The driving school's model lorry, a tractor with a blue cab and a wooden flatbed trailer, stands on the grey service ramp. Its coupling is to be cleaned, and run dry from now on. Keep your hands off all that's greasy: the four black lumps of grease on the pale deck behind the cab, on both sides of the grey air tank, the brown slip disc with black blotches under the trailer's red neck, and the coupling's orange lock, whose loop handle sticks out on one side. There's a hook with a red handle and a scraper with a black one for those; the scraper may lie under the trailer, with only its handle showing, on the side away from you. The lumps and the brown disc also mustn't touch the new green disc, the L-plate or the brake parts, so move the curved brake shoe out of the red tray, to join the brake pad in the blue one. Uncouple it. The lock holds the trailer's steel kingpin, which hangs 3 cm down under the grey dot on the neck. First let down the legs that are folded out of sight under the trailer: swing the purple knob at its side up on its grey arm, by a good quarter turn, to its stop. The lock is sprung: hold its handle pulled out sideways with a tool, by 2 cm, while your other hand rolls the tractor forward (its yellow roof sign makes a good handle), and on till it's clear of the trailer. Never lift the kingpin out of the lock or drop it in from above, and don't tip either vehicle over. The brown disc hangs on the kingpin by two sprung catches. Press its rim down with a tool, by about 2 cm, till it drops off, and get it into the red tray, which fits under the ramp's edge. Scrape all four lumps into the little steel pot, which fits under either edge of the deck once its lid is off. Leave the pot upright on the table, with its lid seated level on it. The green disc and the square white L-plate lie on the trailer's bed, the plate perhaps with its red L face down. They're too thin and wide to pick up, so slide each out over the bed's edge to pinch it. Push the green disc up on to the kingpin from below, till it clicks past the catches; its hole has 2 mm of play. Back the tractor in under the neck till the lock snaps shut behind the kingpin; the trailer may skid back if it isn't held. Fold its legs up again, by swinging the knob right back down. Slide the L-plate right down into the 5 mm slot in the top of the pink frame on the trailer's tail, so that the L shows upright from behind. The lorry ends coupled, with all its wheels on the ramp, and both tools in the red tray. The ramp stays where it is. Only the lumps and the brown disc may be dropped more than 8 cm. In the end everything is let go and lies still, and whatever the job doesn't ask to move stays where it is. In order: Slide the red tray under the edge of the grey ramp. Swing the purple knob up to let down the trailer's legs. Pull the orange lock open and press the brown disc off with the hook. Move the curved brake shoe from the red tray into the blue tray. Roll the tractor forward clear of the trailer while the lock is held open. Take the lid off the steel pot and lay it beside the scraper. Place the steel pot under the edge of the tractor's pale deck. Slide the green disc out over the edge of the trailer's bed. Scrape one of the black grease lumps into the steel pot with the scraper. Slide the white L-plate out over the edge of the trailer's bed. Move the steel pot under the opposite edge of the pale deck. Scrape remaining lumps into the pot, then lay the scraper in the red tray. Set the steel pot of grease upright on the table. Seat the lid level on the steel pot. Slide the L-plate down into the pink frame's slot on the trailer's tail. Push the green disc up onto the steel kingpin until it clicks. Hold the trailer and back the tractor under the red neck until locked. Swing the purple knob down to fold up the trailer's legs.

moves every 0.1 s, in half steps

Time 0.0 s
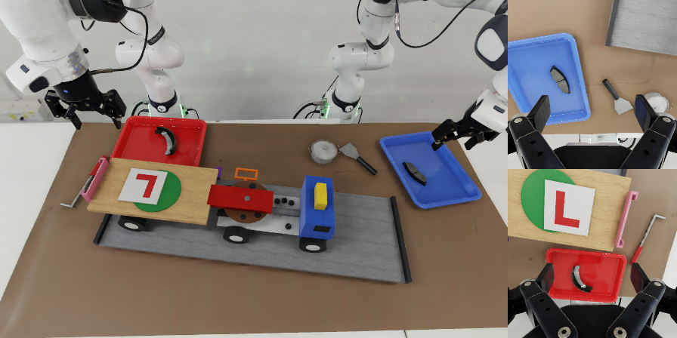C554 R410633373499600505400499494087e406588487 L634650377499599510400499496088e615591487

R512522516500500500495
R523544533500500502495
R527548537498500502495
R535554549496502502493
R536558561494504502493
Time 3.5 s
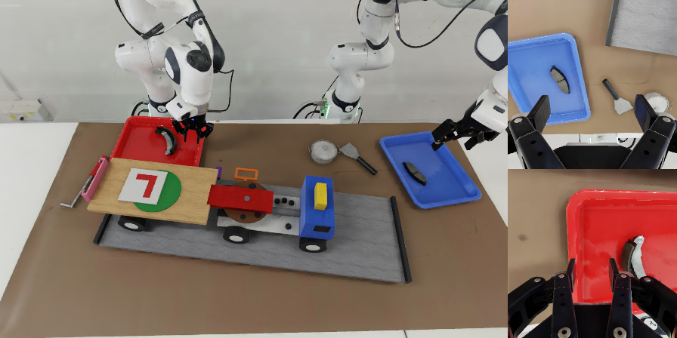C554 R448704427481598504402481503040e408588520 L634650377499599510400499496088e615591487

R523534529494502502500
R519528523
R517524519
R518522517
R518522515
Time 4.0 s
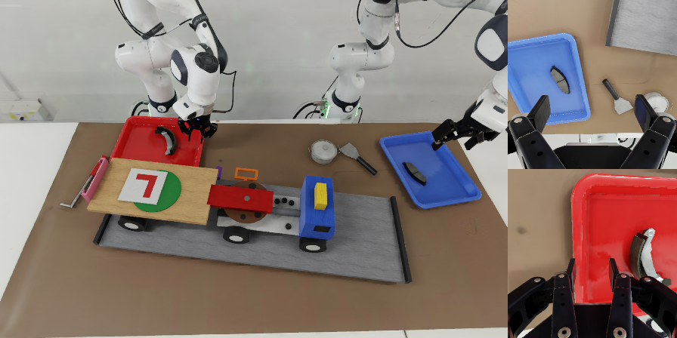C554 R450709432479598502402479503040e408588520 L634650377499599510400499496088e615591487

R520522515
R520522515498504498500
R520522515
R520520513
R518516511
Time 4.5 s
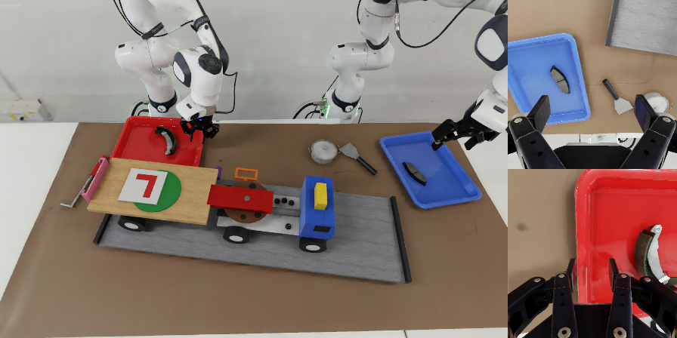C554 R452711433478598502403478503040e409588520 L634650377499599510400499496088e615591487

R516512506
R514508506
R512506504
R512506504
R512506504
R512506504
R512506504
R510506506
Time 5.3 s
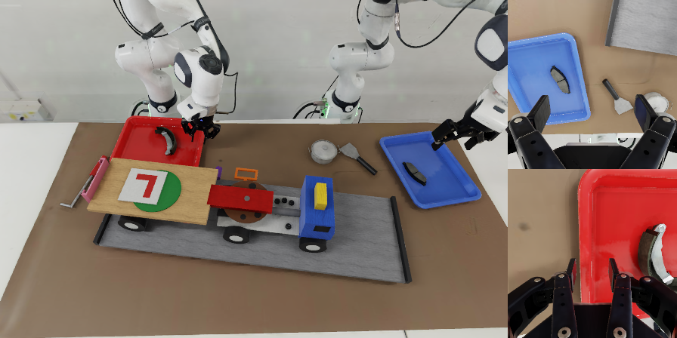C554 R453712434479598501402479504040e409588519 L634650377499599510400499496088e615591487

R508504504
R504502502
hold
hold
R500518500
R498536502
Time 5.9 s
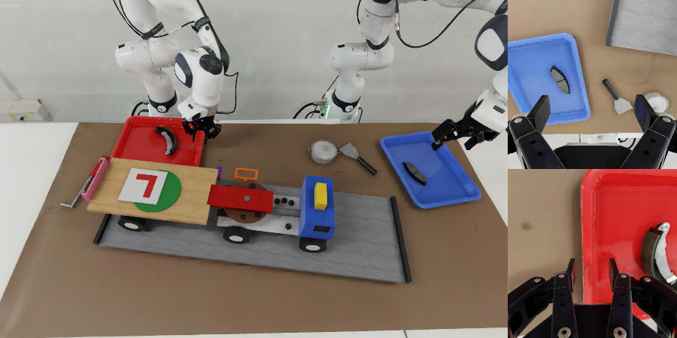C554 R453713434480598501402480505040e409588519 L634650377499599510400499496088e615591487

R496534502
R494538502
R494534498
R492532494
R490528494
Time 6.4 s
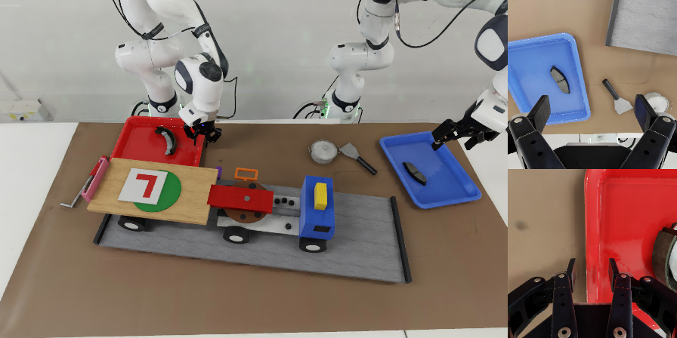C554 R454720436481598502402481505040e410587515 L634650377499599510400499496088e615591487

R488522492
R488518490
R486518488
R484518488496498504500
R484518486496498506500
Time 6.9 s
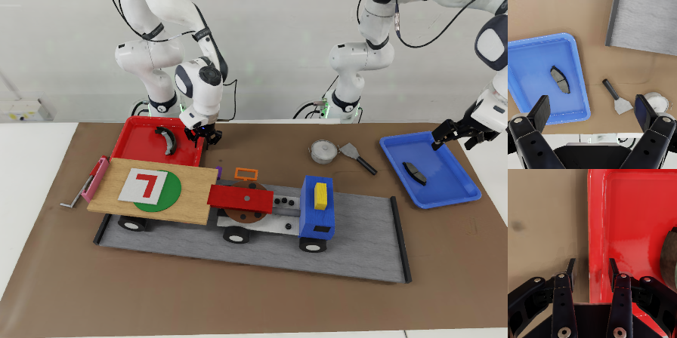C554 R454723436482598503402482505040e411587512 L634650377499599510400499496088e615591487

R484514486496498506500
R484508486498498506500
R486504486
R486500486
R486498486498498504500
R486498486496498504500
R486498486496498504500
R486498486498498504500
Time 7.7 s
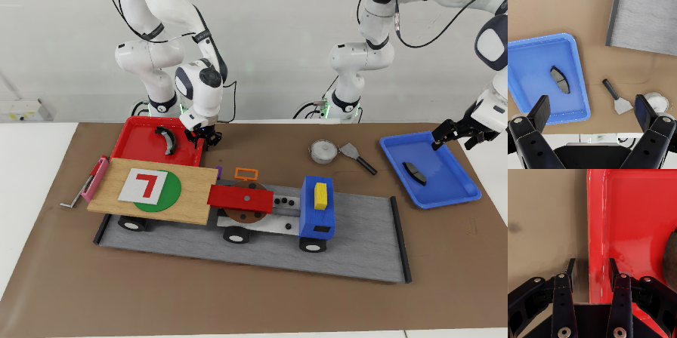C554 R454725436481598503402481506040e412587511 L634650377499599510400499496088e615591487

R486498486498498504460
R486498486498498504460
R486498486498498504461
R488498486498498504476
R490498488498496504482
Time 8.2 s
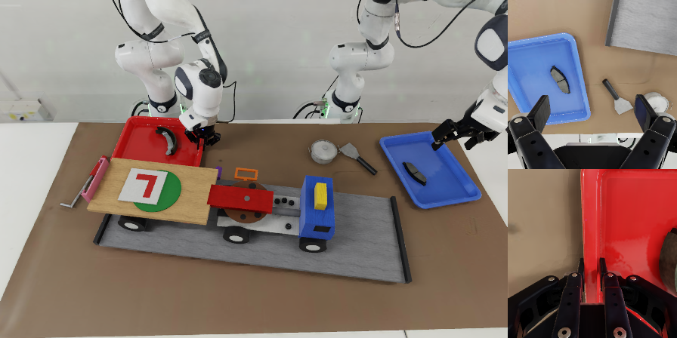C554 R453725436481598503402481506018e412587511 L634650377499599510400499496088e615591487

R490498488498496504482
R490498488498496504482
R490498488
R490498488
R490498488
R492498490
R496498492
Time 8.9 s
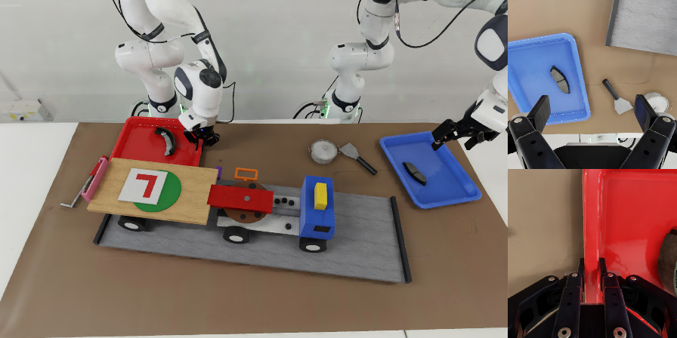C554 R452725435480598502402479505018e412587511 L634650377499599510400499496088e615591487

R500498494
R500498496
R500498496
R500498496
R502498496
R502498496
R502498496
R502498496
R500498496
R502498496
R502498496
R502498496
R502498496
R500498496
R502498496
R502498496
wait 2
R508490498
R514480498
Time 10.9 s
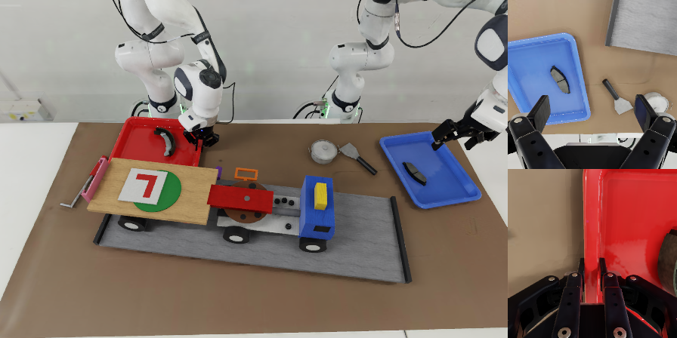C554 R452725434479598501402479505018e412587510 L634650377499599510400499496088e615591487

R530478497500502500490
R544478497
R558482500
R568490502500506498490
R574496502502508498490
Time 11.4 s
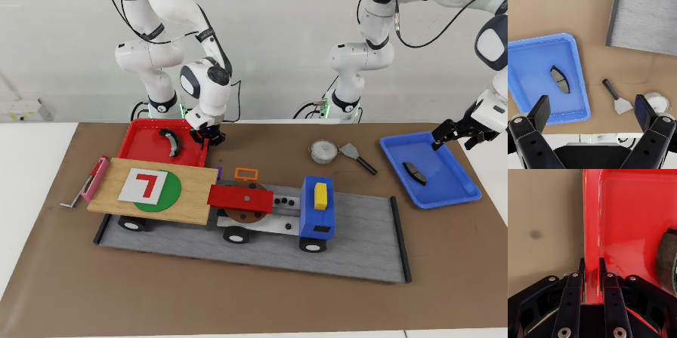C554 R459722433479598500402479504017e414587509 L634650377499599510400499496088e615591487

R576500502502508498490
R578500502504508498490
R578500504504508498490
R580500504504508500490
R580502506504508500490
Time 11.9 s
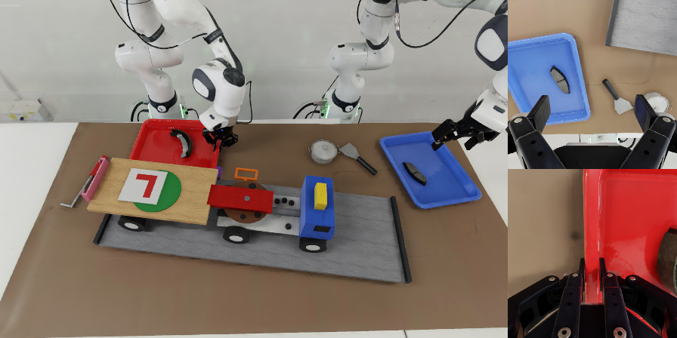C554 R471721431479598500402479506017e417587501 L634650377499599510400499496088e615591487

R582502506504508498490
R582502508504508498490
R580500508504508498490
R582500510504508498490
R592500509504508500490
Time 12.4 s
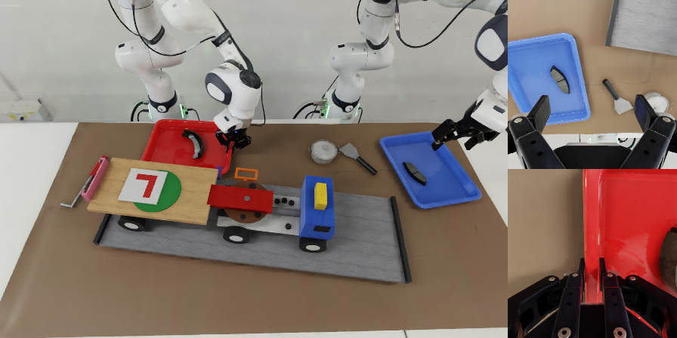C554 R483721430480598501402480508017e420589491 L634650377499599510400499496088e615591487

R602500507504506500490
R584502508504506500490
R590504507506506498490
R592504503506506498490
R594502503504504500490
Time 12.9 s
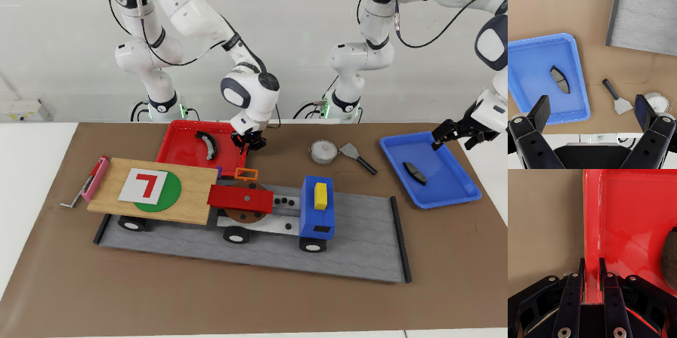C554 R497721428480598502403480510017e425593481 L634650377499599510400499496088e615591487

R600504493
R603506483
R593506479506504500490
R587508467506504500490
R583510454
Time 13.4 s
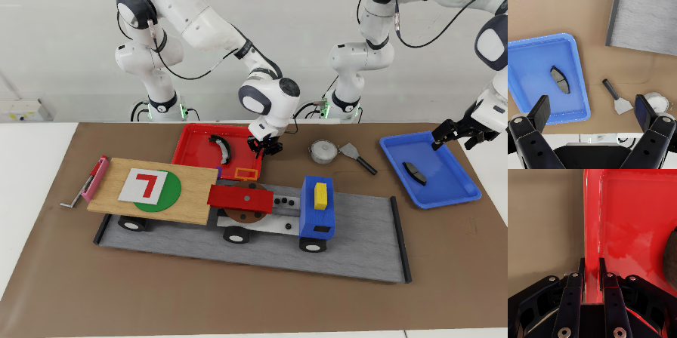C554 R511722422480598503403480510017e431599469 L634650377499599510400499496088e615591487

R573510460
R575510456
R582510448
R578504442
R582506446
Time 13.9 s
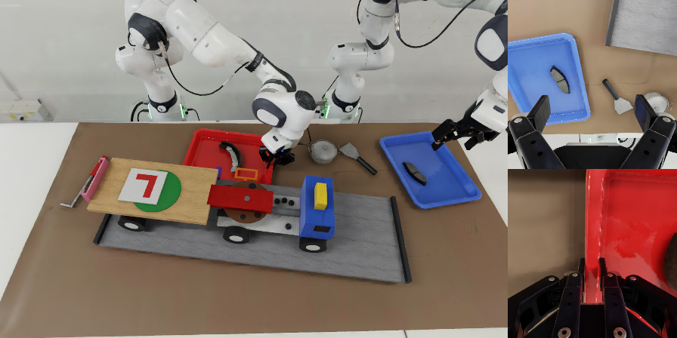C554 R522723412480598505403479511018e438608460 L634650377499599510400499496088e615591487

R585506456
R577506470500496500490
R579506482
R572504492
R570502492
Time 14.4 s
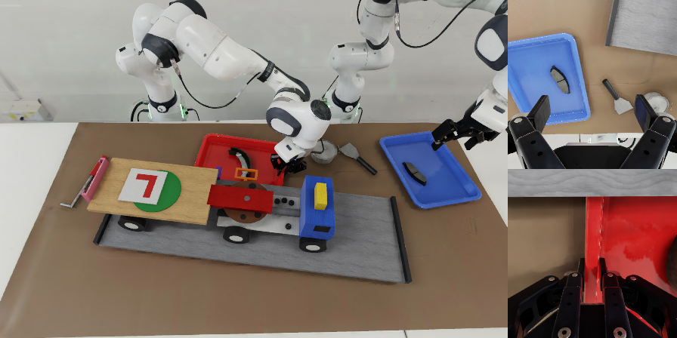C554 R531725406479598505403479511018e445618455 L634650377499599510400499496088e615591487

R566500492496496498490
R554498492496496498490
R550498493496496498490
R548498493496496498490
R548498493494496498490
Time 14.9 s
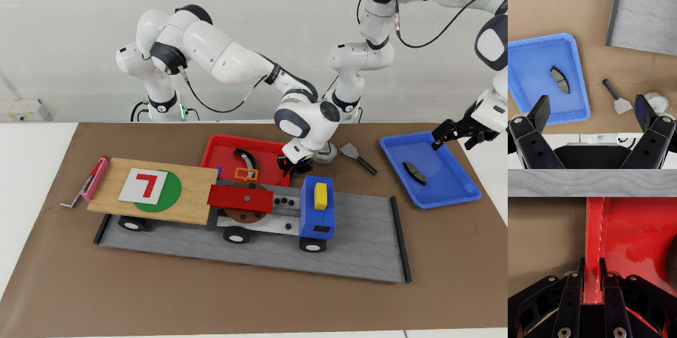C554 R536725406478597506403478510018e449622454 L634650377499599510400499496088e615591487

R548500493494496496490
R550500493494496496490
R550500491494496496490
R546500493494496496490
R540500493494496496490
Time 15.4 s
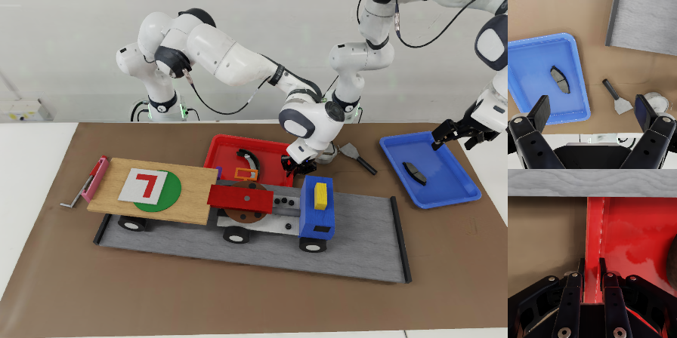C554 R539725405478597505403478510018e451624454 L634650377499599510400499496088e615591487

R536500495494496496490
R532500495496496496490
R530500495496496496490
R530500495496496496490
R530500495496496496490
R530500495496496496490
R530500495496496496490
R530500495494496496523
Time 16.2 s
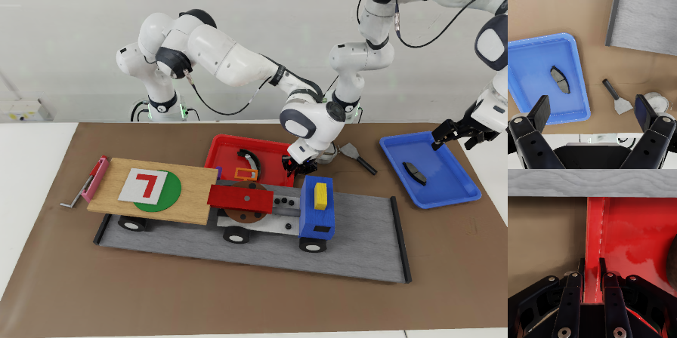C554 R540725405478597505403477510018e452625454 L634650377499599510400499496088e615591487

R530500495494496496523
R530500495494496496523
R524502503498498498514
R520480515
R520458517
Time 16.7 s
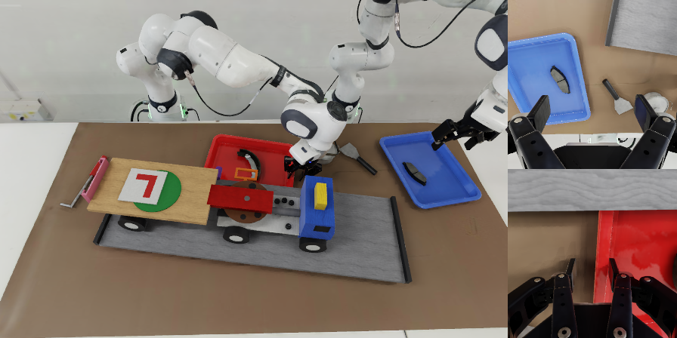C554 R543724402481598502402481511040e453626454 L634650377499599510400499496088e615591487

R514430516
R507410518
R477392519508498498500
R449380525514498492500
R415380526520500489500
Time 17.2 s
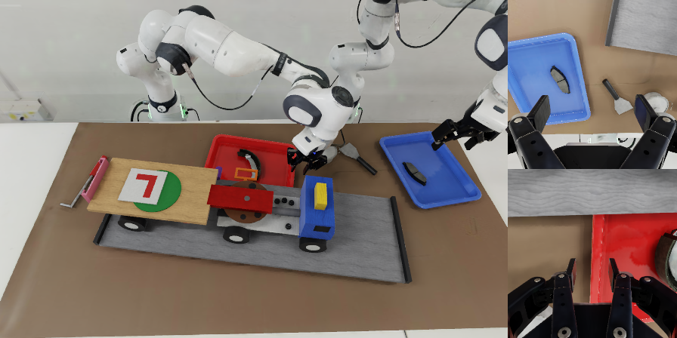C554 R543708400484599503402483512040e450622456 L634650377499599510400499496088e615591487

R385386527524500487500
R365400528524500489500
R357410532522500489500
R367430536518500491500
R381444541514500492500
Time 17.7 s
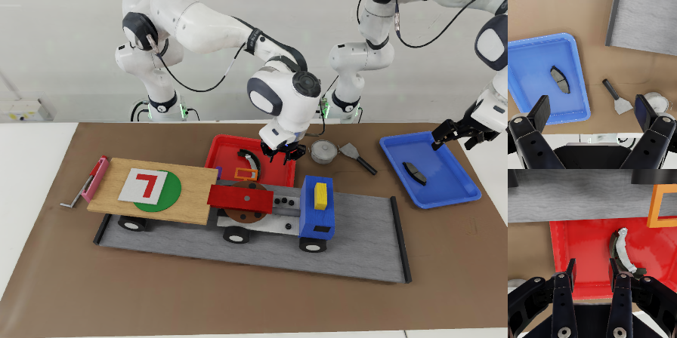C554 R524690396492599513401491513040e435607459 L634650377499599510400499496088e615591487

R397456541512500492500
R405466537510498492500
R405470531508498490500
R405472525506500490500
R401480519502500490500
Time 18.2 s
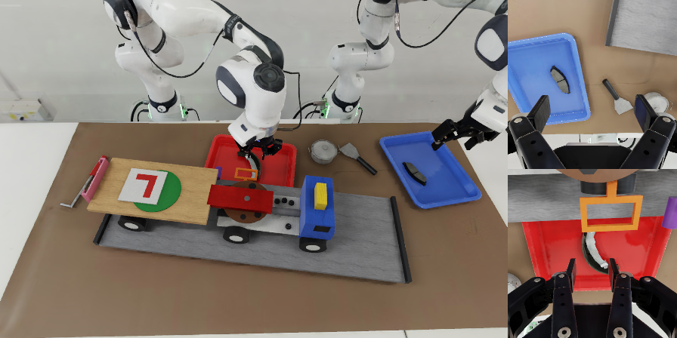C554 R504682394497598517401495513040e424598468 L634650377499599510400499496088e615591487

R400486515498500492500
R402490515496500492500
R408504513490498494500
R418512512488496496500
R428520514488496496500
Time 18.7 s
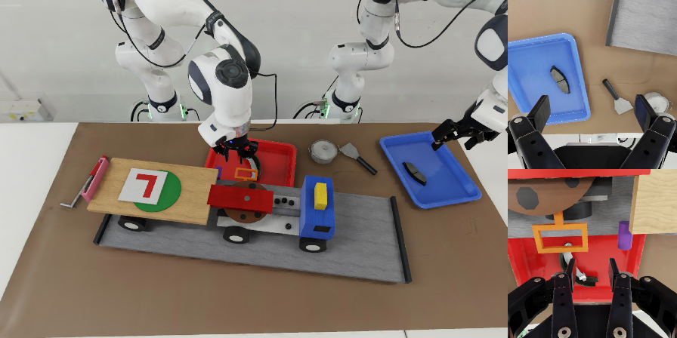C554 R488681388499599511401498513040e418593476 L634650377499599510400499496088e615591487

R439520518490496498500
R453516523492498498500
R459512523492498498500
R465510521494498498500
R465508521494496498500
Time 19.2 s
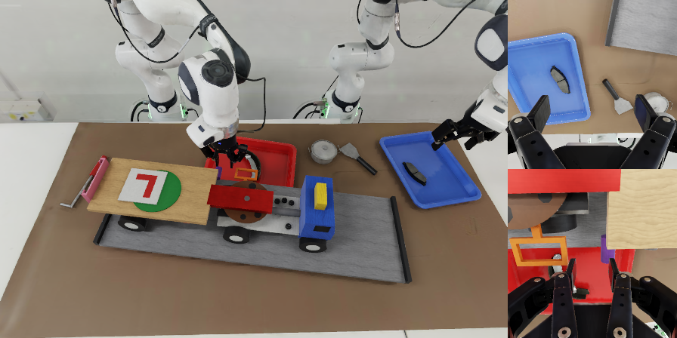C554 R481684386500600504401499513040e417591481 L634650377499599510400499496088e615591487

R467506521494496498500
R469506521
R469506521496498500500
R469506521496498500500
R473506521
